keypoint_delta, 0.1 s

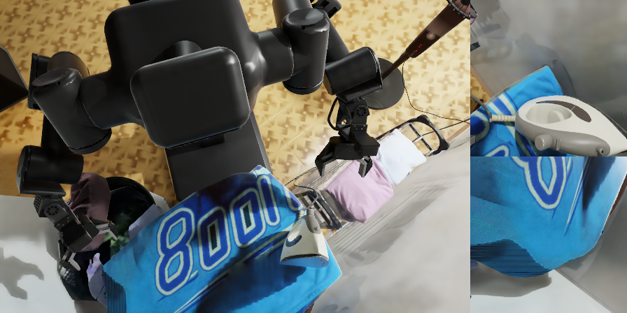R -373 827 -108, 31 69 -65, -68 -31 -66, 107. L 299 805 100, -1 59 -81, -100 0 0, 107. Camera 938, 0 98 20, 100 0 0

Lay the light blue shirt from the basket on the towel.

R482510521479517506500495497
